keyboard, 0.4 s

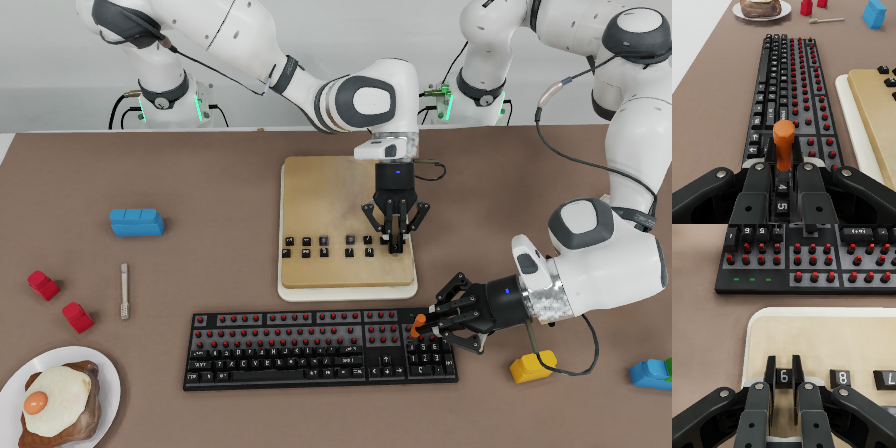R 131 822 542, 4 69 -72, -100 0 -5, 16. L 155 754 348, -85 52 -3, -5 -1 100, 14. Camera 876, 2 81 59, 100 -2 0

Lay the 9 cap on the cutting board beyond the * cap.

R> x10 L> d1 x14
